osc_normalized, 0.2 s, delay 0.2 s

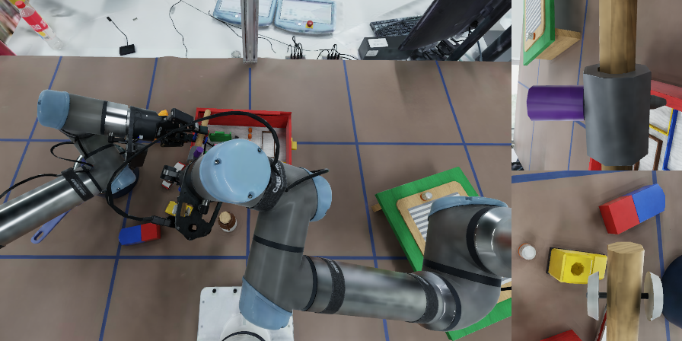R 359 130 253, 22 43 -87, 16 87 47, 35. L 508 119 221, 10 -86 -50, -12 49 -86, 41. Camera 188 -20 788, 36 -1 -93, 0 -100 1

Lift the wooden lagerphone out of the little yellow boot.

[0.000, 0.000, 0.000, 0.000, 0.000, 0.000, 1.00, 0.000, 0.000, 0.000, 0.000, 0.000, 0.000, 0.97]
